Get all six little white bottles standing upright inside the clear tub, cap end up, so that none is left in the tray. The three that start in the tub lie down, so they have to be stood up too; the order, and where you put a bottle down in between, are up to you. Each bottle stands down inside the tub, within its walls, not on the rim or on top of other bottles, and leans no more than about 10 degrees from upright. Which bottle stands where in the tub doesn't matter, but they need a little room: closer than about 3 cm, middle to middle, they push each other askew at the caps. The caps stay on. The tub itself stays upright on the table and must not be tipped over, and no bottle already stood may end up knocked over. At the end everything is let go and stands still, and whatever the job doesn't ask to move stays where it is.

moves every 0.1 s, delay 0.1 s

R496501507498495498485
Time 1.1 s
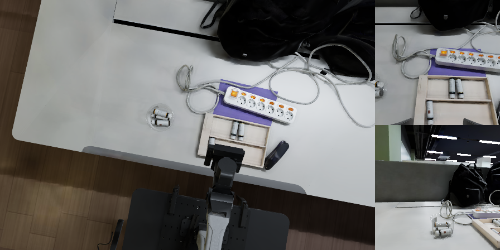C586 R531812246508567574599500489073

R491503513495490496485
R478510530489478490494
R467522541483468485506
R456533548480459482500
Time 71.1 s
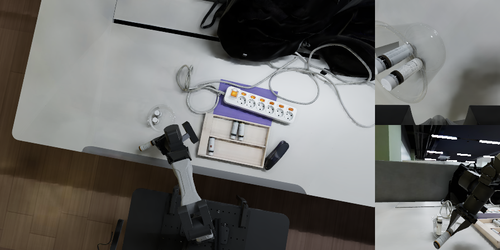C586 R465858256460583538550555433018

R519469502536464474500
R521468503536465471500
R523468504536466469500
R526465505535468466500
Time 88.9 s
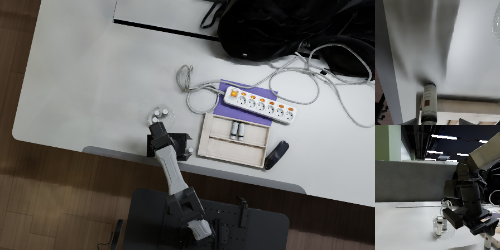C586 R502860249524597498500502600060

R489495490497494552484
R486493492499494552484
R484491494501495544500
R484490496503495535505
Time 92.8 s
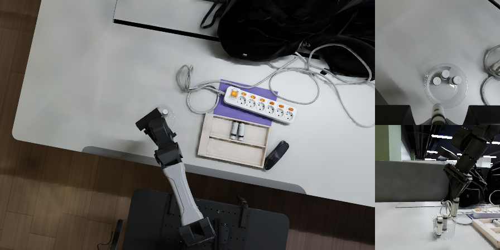C586 R473830265466582545578498563018

R492503506500503500500
R491503506
R493503504
R496502503
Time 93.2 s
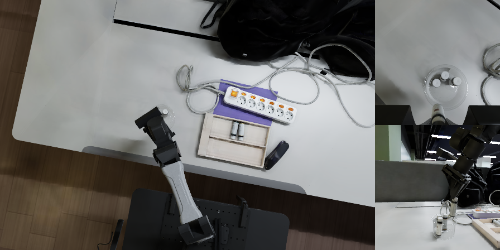C586 R472831266467583546580499560018

R499500502
R499498502
R499499501
R499500501
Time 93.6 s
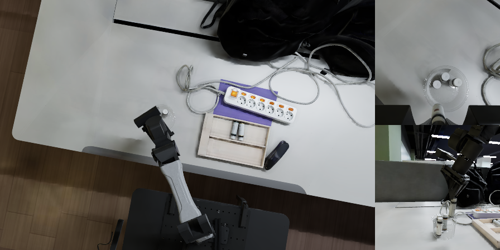C586 R471831266467582546580498560018

hold
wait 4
R498503504501499501500
R495505509
R492518512500498501500
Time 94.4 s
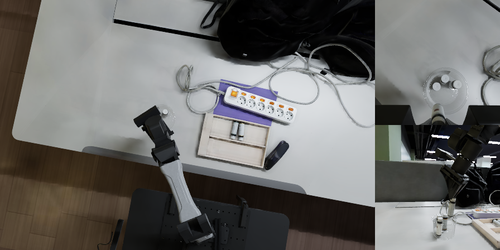C586 R471831268467582547580498560018

R491529514498497500500
R492541509494497499500
R494548503491497498500
R495545501491497498500
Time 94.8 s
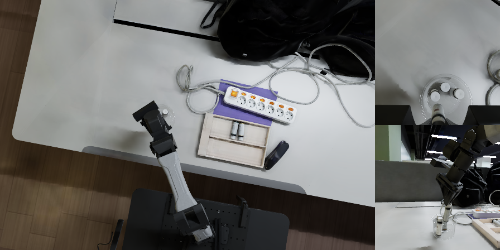C586 R468843273468584544580499560018

R496540500492498499500
R497530499494498500500
R497522500496498500500
R497514499497498501500
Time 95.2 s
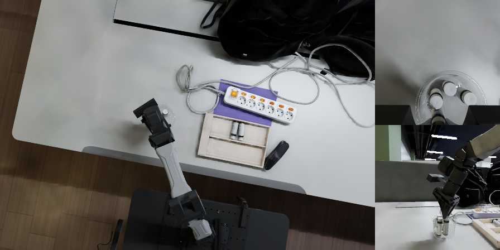C586 R468854273470588538580502560018

R498510499
R498505498
R498503498
R499503498
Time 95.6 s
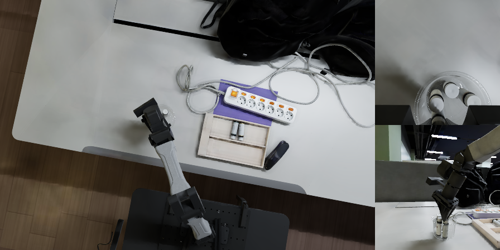C586 R467856273469588537580502560018

R499503498
R499503497
R499503497
R500503497
R501503498
